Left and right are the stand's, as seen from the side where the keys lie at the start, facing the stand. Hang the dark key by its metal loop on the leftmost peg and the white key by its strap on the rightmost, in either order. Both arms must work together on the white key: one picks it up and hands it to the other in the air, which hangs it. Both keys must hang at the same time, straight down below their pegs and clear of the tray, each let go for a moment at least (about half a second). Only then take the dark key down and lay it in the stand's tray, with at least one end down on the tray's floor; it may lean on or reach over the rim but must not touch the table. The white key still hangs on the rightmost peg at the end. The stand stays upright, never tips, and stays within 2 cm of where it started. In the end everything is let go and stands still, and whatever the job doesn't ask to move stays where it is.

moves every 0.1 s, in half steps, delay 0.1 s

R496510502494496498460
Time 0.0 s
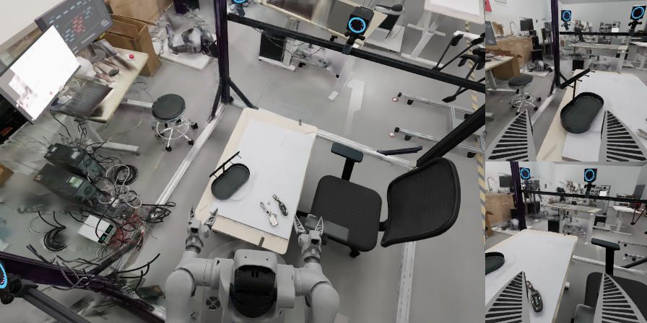C559 R591811361511538592599497489119e552761203 L457815369510539592599496491119e441758210

R490520503486490499460
R485526507482484497461
R483528511480482498486
R479532514476480498495
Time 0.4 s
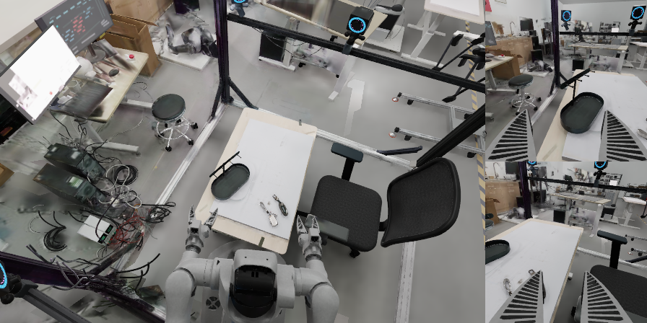C559 R589817361505548588600495497062e557768205 L457815369510539592599496491119e441758210

R477534514474478496500
R477532516474478496500
R477530518474478496500
R474530520473480494500
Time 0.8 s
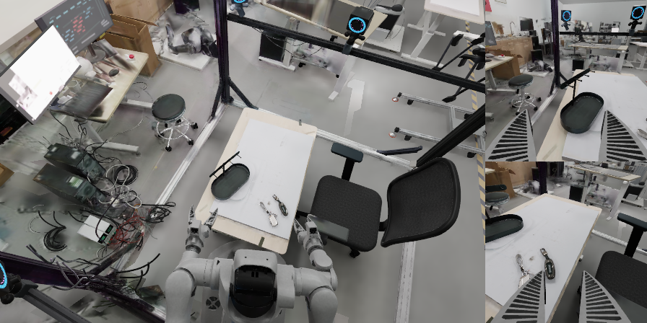C559 R585827362493565575599495513060e573787219 L457815369510539592599496491119e441758210

R474530520481478493500
R495518514481490493500e693486601
R491522509473494492500e698474642
R478532506463492489500e713450681
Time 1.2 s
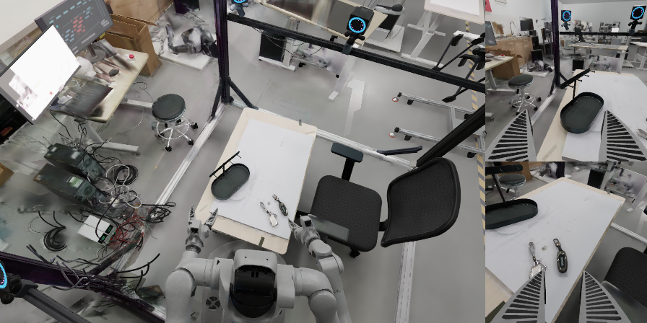C559 R578833365485573567597497525060e594795236 L457815369510539592599496491119e441758210

R468544503451490484500e749394723
R460554499440488481500e773320771
R475570492432492473500e758270816
R517592483421502462500e707258830
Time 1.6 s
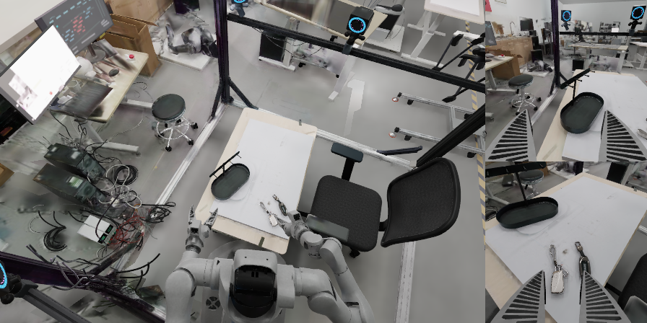C559 R556835368471577557592505540060e614792255 L457815369510539592599496491119e441758210

R598612492424516448500e647258809
R662604499433530443500e612260748
R707590509445542442500e593276685
R730574517455548443500e579298630
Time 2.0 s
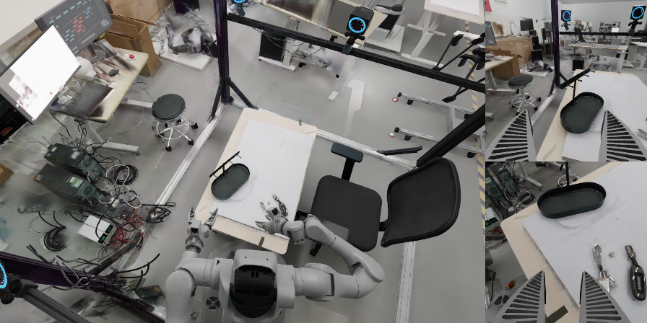C559 R533841364462585538582512555060e628780286 L457815369510539592599496491119e441758210

R729550528466548451500e565324585
R706526536477546460500e550358550
R660504541490538471500e534394525
R584502549492522481500e508438548
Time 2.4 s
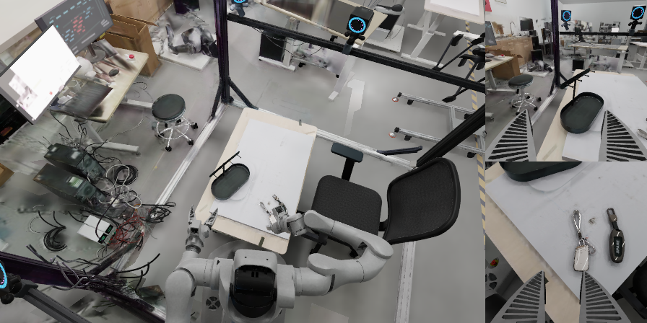C559 R554852361484596524590505542060e635763300 L457815369510539592599496491119e441758210

R518496551497506492500
R485508535498498498500
R487528509
R488532503494498498500
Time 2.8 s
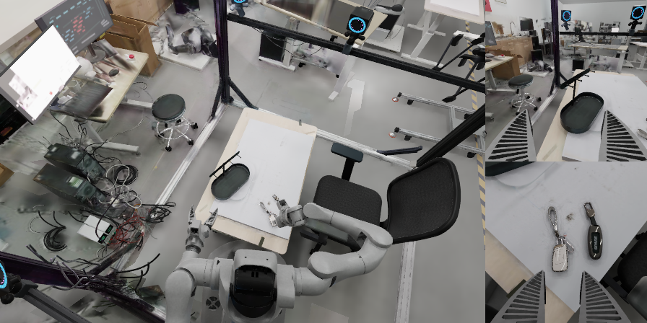C559 R559854368491597522593500537060e635757308 L457815369510539592599496491119e441758210

R490526499494498498500e488496529
R492520497e494488523
R493506519
R497510512
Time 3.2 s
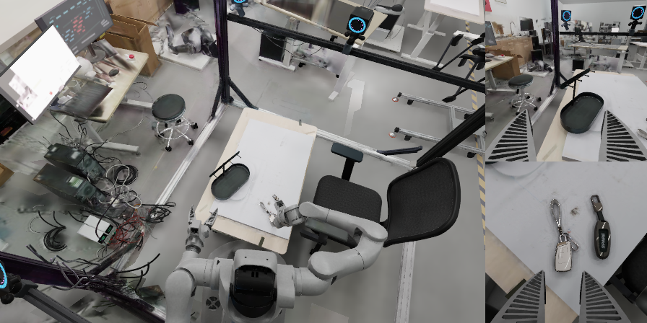C559 R558859367492598518593501538060e633758312 L457815369510539592599496491119e441758210

R498512504
R498514500
R498516498e499488512
R498516498e499484514
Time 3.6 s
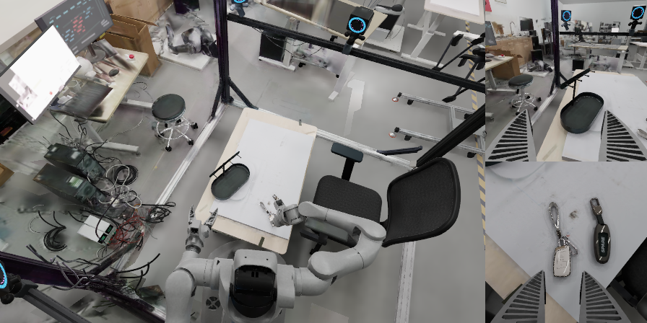C559 R557862368492598518593501538060e632758313 L457815369510539592599496491119e441758210

R498500520
R499500512
hold
hold
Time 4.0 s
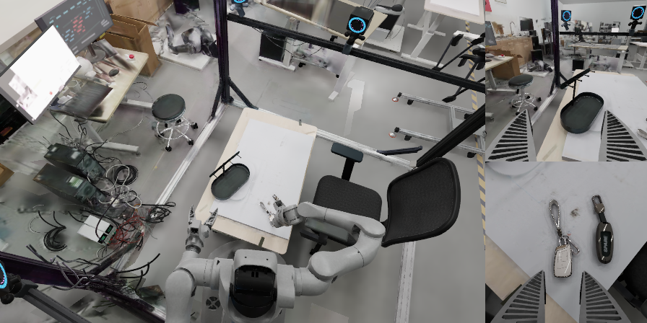C559 R557863369492598519593501538060e632756314 L457815369510539592599496491119e441758210

hold
R500514500
R498528498
R496542494
R496546494
R496540496e491506513
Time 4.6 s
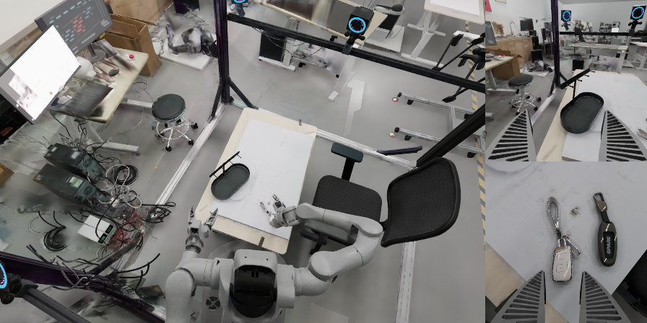C559 R557868370492598519593500538060e631758315 L457815369510539592599496491119e441758210

R496534498e491502515
R497514514
R498510506
R498506500
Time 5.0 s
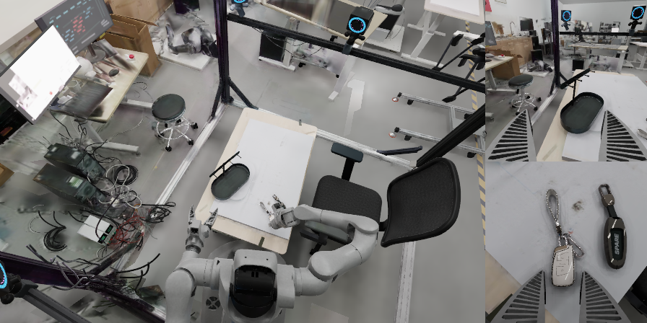C559 R556874370492598519593501538060e630759316 L457815369510539592599496491119e441758210

R500504496
R500504496498500500460
R500504496498500500460
R500502494498500500460
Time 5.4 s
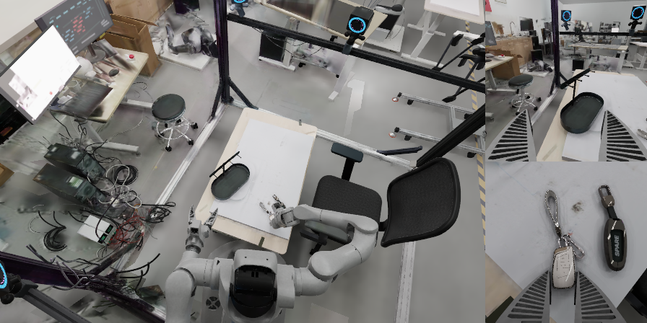C559 R556874370492598519593501538041e629759317 L457815369510539592599496491119e441758210

R502502494498500500461
R502502494498500500461
R500500494 L516510505499504492460
R500500494 L531518512497508484460
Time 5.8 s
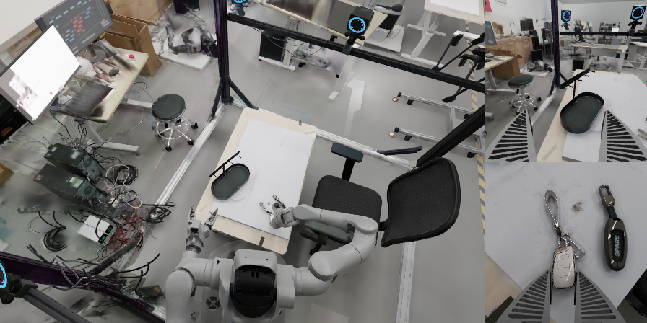C559 R556874370492598519593501538040e629759317 L458815369511538592599495490108e441759210

R502502494 L545528516496510476460
R502502496 L556532522496512472476
R500486496e505480508 L556536524496514470486
R500472498e507472507 L558534525495514468500
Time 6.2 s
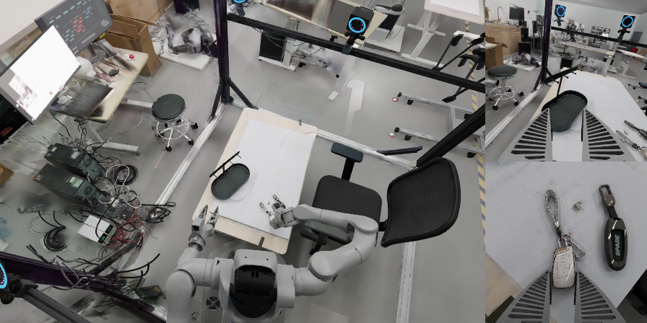C559 R556874370492598518593501538040e630759317 L468821372525538589596477483050e440767214

R495470508 L540524519496510480500
R489468519506500505490 L540522519496510480500e485540533
R484460521509498509490 L554530520496514472500
R486466523509498507490 L539524517496510480500
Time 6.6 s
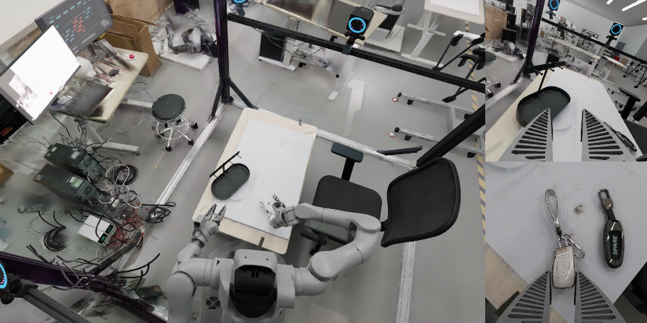C559 R555869370489598519592503538040e631755317 L478827375539535585588459477049e438776221

R477468536511498513490 L540524519496510480500
R462464549516496521490e514488481 L554530520496512472500
R473472538513498515490 L537524517498508480500
R473476536513496515490 L542522519498510478500
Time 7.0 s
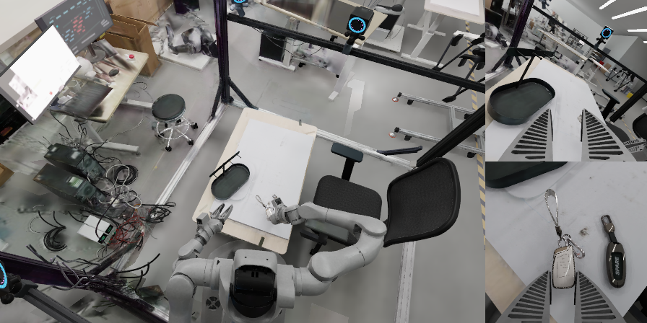C559 R549863377479594526591509541040e633753314 L487832379550530581578445472049e437785228

R460474547516494523490 L554526522496514470500
R469480537513498517490 L542522519496510478500
R473478540513500517490 L542522519496510480500
R458470548516496523490 L554528520496512472500
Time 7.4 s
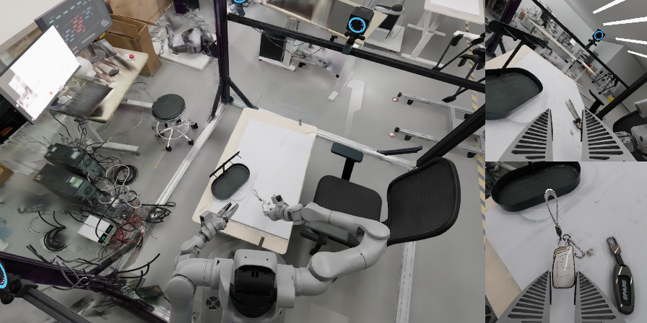C559 R543859384466588534588516545040e635753310 L496837382561523576566432468049e437792237

R471478540513498517490 L539522517496510478500
R473480540513498517490 L540518523498508480500
R466474545516496521490 L550522526498510478500
R475480538513498515490 L540516523499508484500
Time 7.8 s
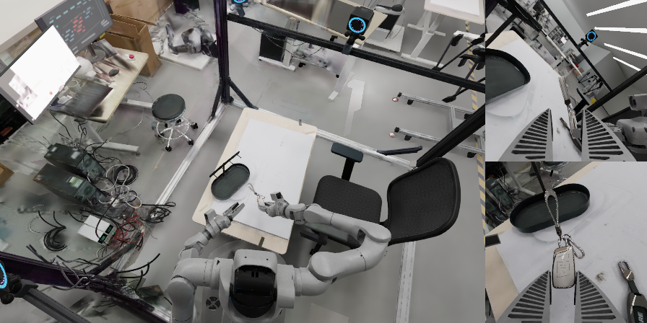C559 R535854392453579540583524550040e636754308 L505843385569514571551421466049e438798246

R482486528509498511490 L530508524499504490500
R480484526509498509490 L530506524499504490500
R482486526509498507490 L528504522499504492500
R484486519507498507490 L524502520500502494500
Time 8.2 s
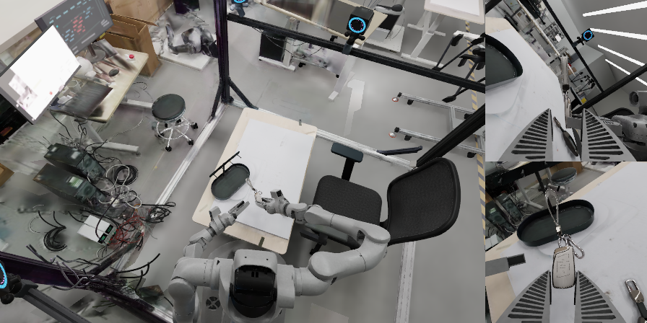C559 R531852397447572544581527553040e635756307 L512846389573510568544417465049e439802254

R491490513504500506490 L515498511
R497494508 L511498509
R498496506 L513498509
R498494506 L513500511
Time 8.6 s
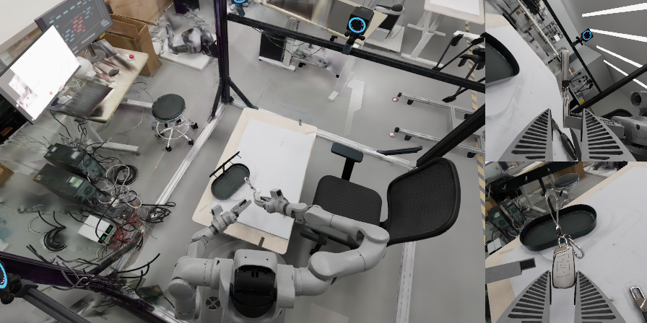C559 R530851398445570545580529553040e635757307 L515846391574509567541416465049e440804258

R498494506 L509502511
R498494506 L509502509500500498500
R500496504 L509502509
L509500509
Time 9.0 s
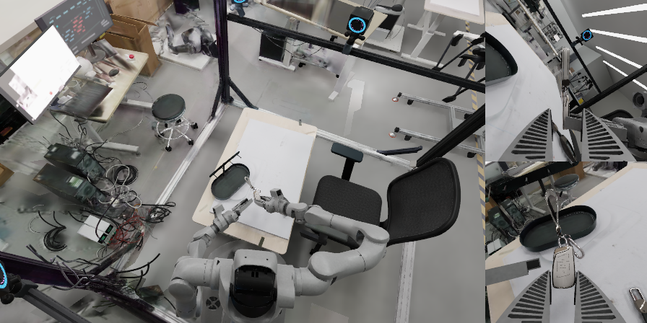C559 R530850399445570546580528553040e635757307 L517846393574508567541416465049e441805259

L509498507
L504500504
hold
hold
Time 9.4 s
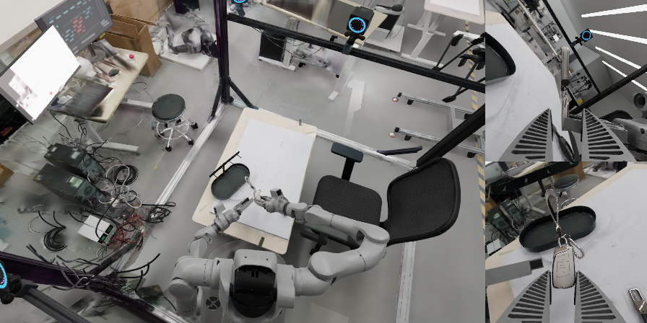C559 R530850399445569546580528553040e635757307 L518846394574508567540415465049e442805261

hold
L511504511
L522504520
L528502530
L533502535
L531502534
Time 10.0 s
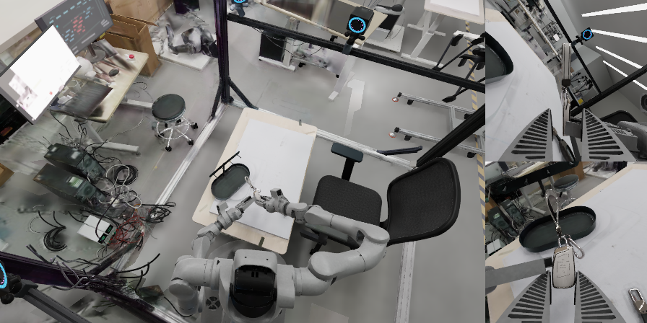C559 R530850399445569546580528553040e635757307 L522847398574508567541415465049e444807264

L527500530
L520500522
L515500517
L507500507502500500460
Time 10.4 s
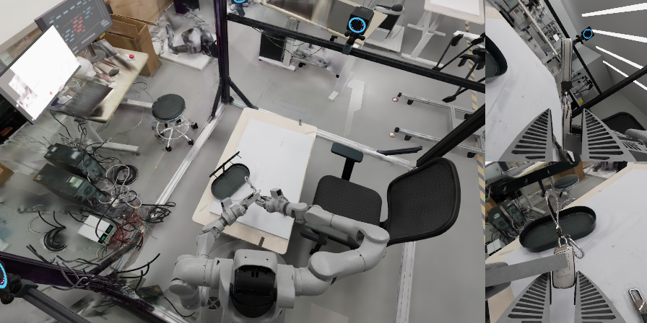C559 R530850399445569546580528553040e635757307 L527848403574508567540415465049e446808269

L502500502502500500460
L502500500500500500472
L502500500500500502484
L500500500500500502484
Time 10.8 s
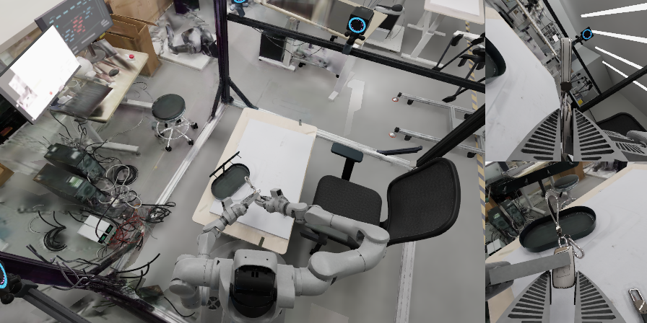C559 R530850399445569546580528553040e635757307 L528848404574507567540416465017e447808270

L500502500500502500484
hold
hold
hold
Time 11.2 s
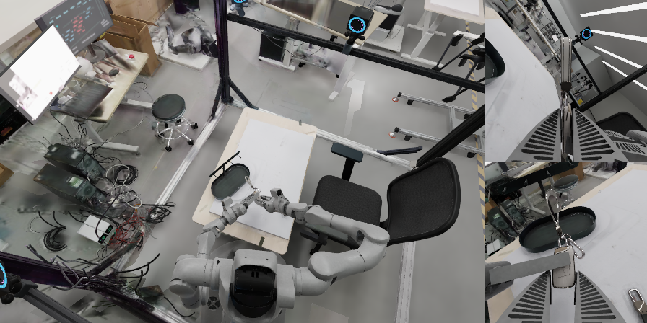C559 R530850399445569546580528553040e635757307 L528847404574507567540416464017e447808271

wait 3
R498500498498500500517
R498500498498500500517
R498500500500500500516
R500498504
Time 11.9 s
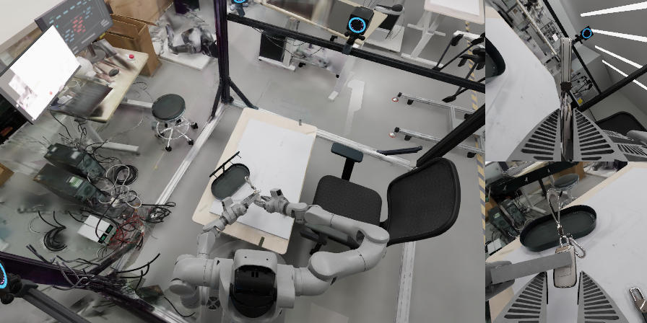C559 R530850399445570545580529553054e635757307 L528848404574507567540416464017e447808271

R500498504
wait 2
R517482491
R530464477
R542454471
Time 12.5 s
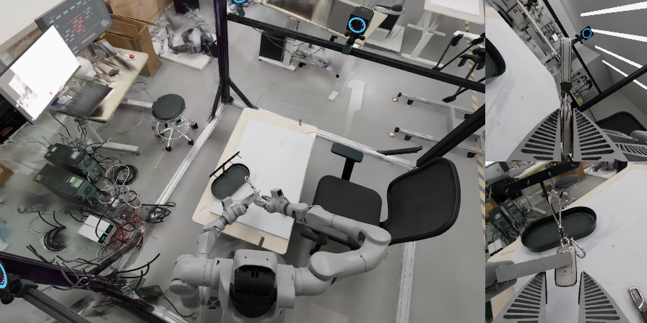C559 R531848398444569546580528554056e636755304 L528848404574507567540416464017e446808271

R545452466
R542460473
R543472481493502493507 L495500510505498508490
R549476484487502487507 L488502521509496515490
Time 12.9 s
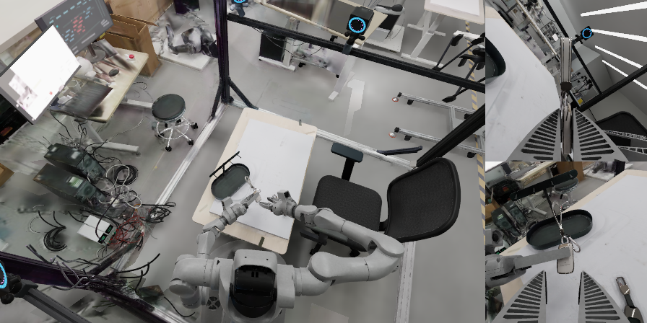C559 R538839391445570545580528553057e640750295 L528848404574508567541416464017e446808271

R548492500482502481500 L481502536516494523490
R547510512478502476500 L477502542520494528490
R542516521476500474500 L474502546523494530490
R540516521474500474500 L472504548523494532490
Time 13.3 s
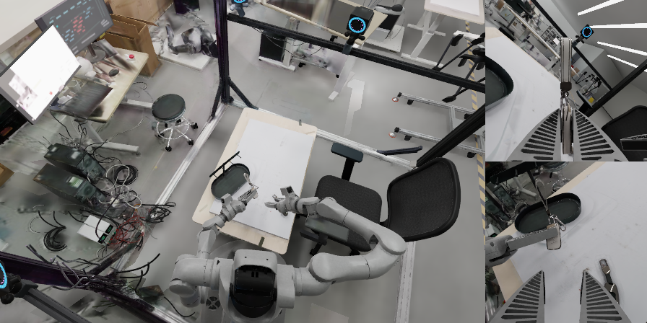C559 R548840391456583534584525548062e639746303 L523849411570512571556429457017e445809273

R540518521474500472500 L472504550523492532490
R538516521476500472500 L472502550523492530490
R538516519476500474500 L474502548523494530490
R539522515474500472500 L472502548523494532490
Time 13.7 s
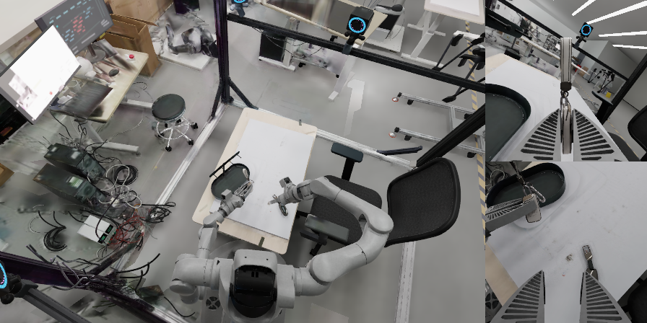C559 R556843394474595518589517543062e631742323 L517851421563516576572451451017e444809278

R541522515472500472500 L472502548523494532490
R537520517472500472500 L474502548523494532490
R537522515474500474500 L474502550521494530490
R535524513476500474500 L474500550520494528490
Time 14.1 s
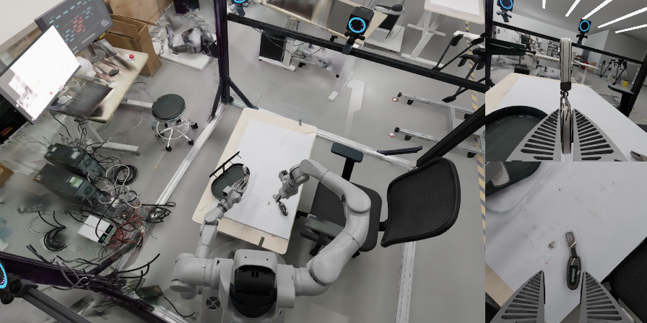C559 R565848398492600499592507539062e615740340 L511853431556518581583476449017e443809284

R524542502480500482500 L478504550518494525490
R511554493485500489500 L486506545514496519490
R509544487489500493500e457508518 L492502531509498511490
R501536488e481494510 L496504526506500505490
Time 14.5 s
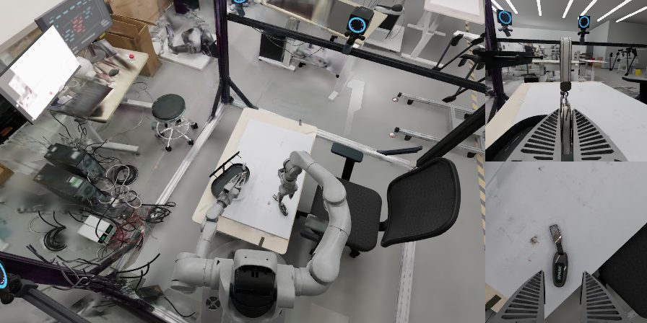C559 R571856398504599487592501538062e600744349 L507855440550518585587495450017e442808292

R500524504 L498508524
R502526500 L498506524
R505528494 L502502520502500502490
R505522492e500492502 L501500514
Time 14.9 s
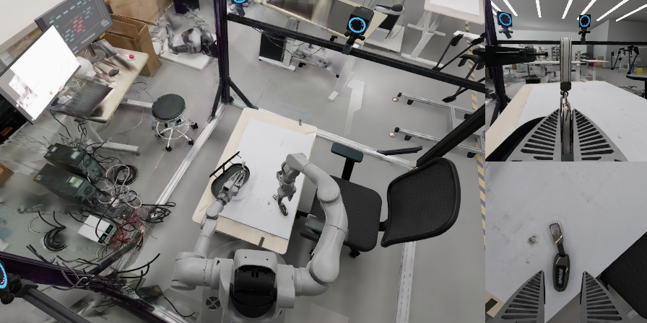C559 R570861398505599486592501539062e597744350 L505857444549517585587497450017e442808297

R505512494e500482502 L503500512
R494498504 L503502510
L505502510
R500502496 L505502510
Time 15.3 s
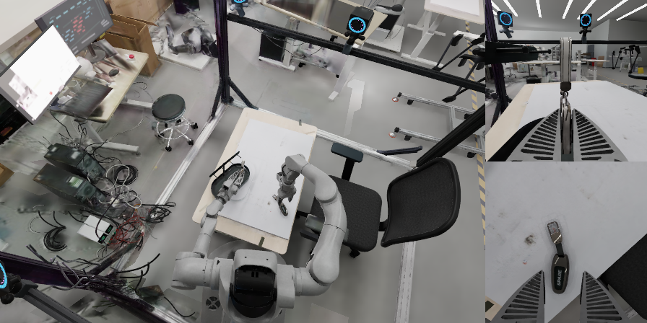C559 R571863398505599486592500539062e596742351 L505858447549517586587497451017e443807300

R502502496e500480502 L505500510
R502502496e500476504 L505500510
R495494506 L506498505
L508496501
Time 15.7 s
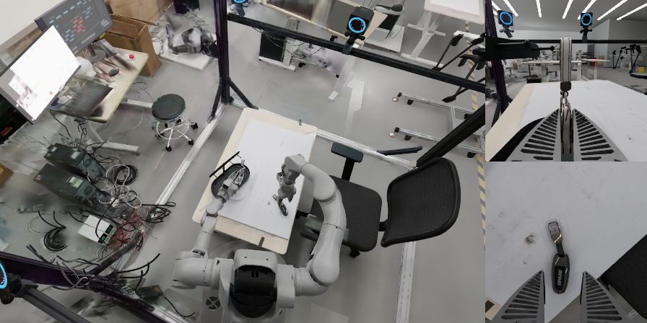C559 R571863398505599486592501538062e596740351 L504859448549517586587497451017e443807303

L508496499
L508496499
L504498500
hold
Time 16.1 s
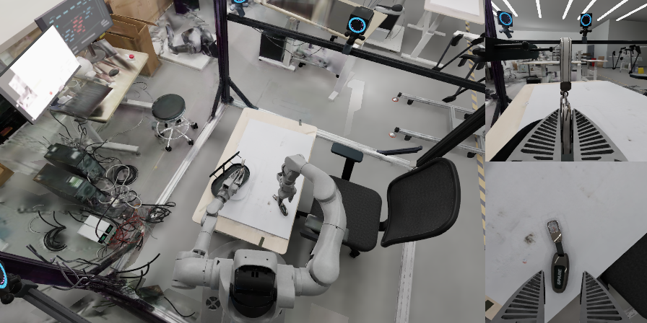C559 R571863397505599486592501538062e596740351 L505858449549517586587497451017e443807303

hold
hold
hold
hold
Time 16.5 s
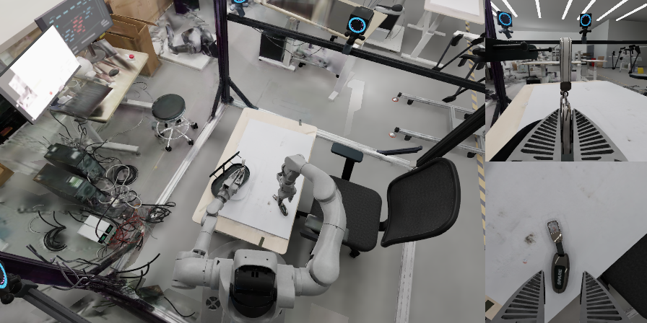C559 R571863397505599486592501538062e596740351 L505858449549517585587498450017e443807303

L494500502500500502509
L491500507
L487500511
L485502511
L483500511
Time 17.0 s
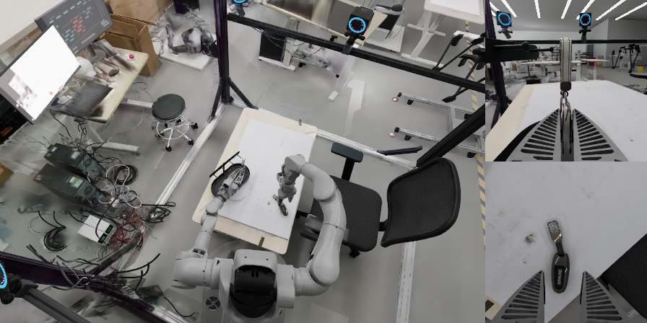C559 R571863397505599486592501538062e596740351 L504858450549517585587499450018e443806304

L485500511
L483498511
L483498511
L481498512
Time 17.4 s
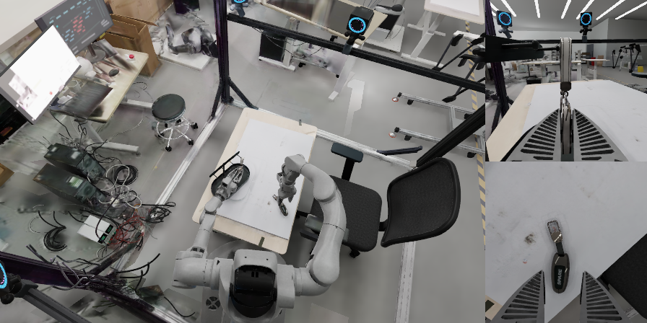C559 R571863397505599486592501538062e596740351 L503859451549517585587499450018e442806306

L479498512
L481498512
L485498509
L487498509
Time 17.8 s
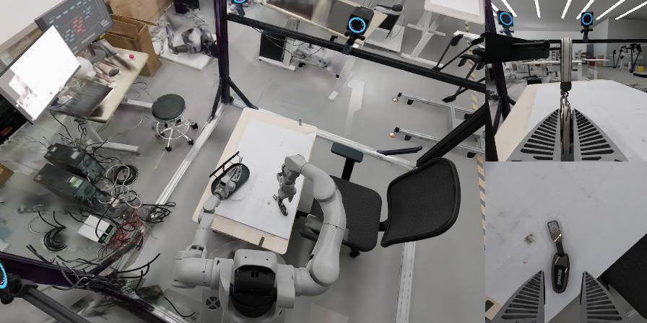C559 R571863397505599486592501538062e596740351 L500859453549517585587499450018e441805308

L487498509
L485498509
L485498509
L487498507
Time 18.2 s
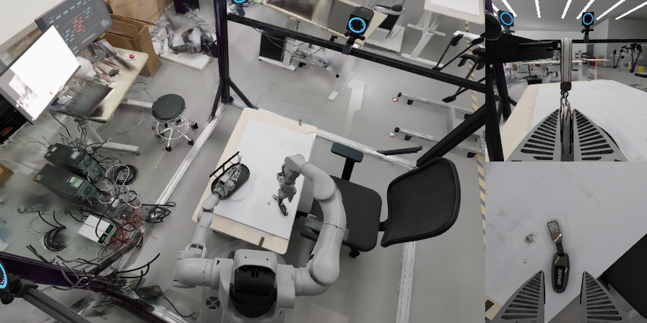C559 R571863397505599486592501538062e596740351 L499859455549517585587499450018e441804309

L490498505
L492498503
L494498500
L494498500
L494500500
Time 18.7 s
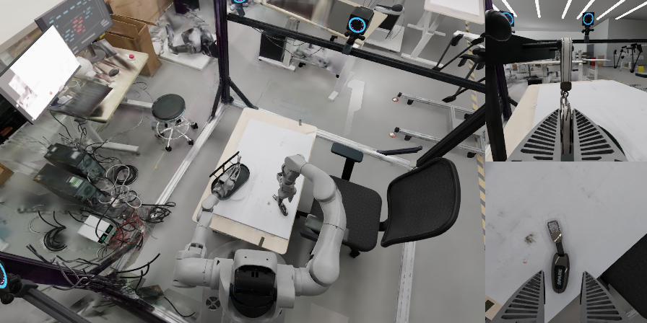C559 R571863397505599486592501538062e596740351 L498858455549517585587499450018e441804310

L496502500
hold
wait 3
R499510486500504500500 L498506498500500500490
R496522472500506500500 L498510498
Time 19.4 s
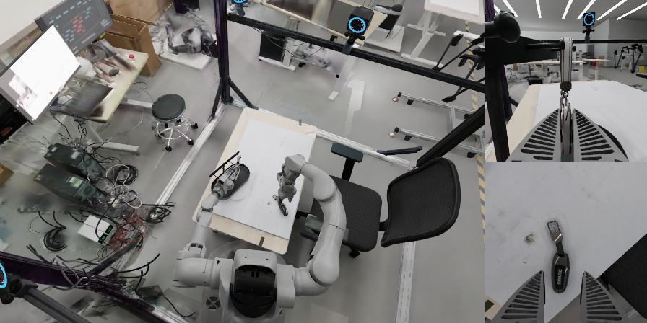C559 R570864397505599486593501538062e596740351 L497859455549517585587498450018e441804310

R506534477 L498510500
R507542485502504500500 L500508500
R509544489 L500506500500500500520
R509540491 L502504500500500500520
